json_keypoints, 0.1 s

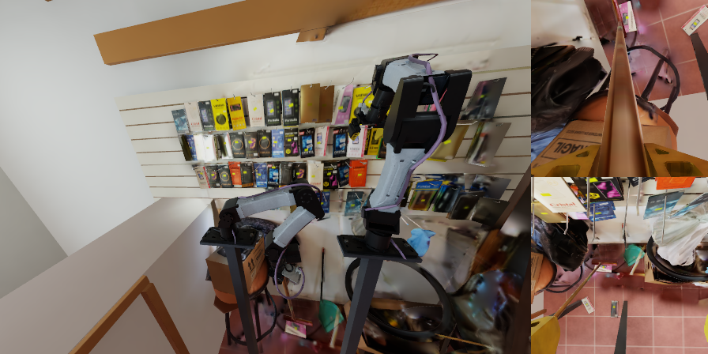R 277 -286 571, 49 2 -87, 2 -100 -1, 82. L 74 68 -19, 29 -8 -95, -90 31 -30, 22. Camera -416 12 672, 91 18 -36, 16 -98 -7
{"right": {"points": [217.9, -288.9, 675.0, 276.1, -235.2, 571.3, 278.5, -337.6, 570.2]}, "left": {"points": [39.2, 77.8, 95.1, 55.1, 74.5, -25.6, 93.0, 61.7, -13.0]}}

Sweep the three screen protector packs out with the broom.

{"right": {"points": [218.0, -288.8, 675.0, 276.1, -234.7, 571.3, 278.4, -338.0, 570.2]}, "left": {"points": [7.2, 98.6, 95.9, 17.7, 104.0, -24.0, 36.6, 98.1, -20.9]}}
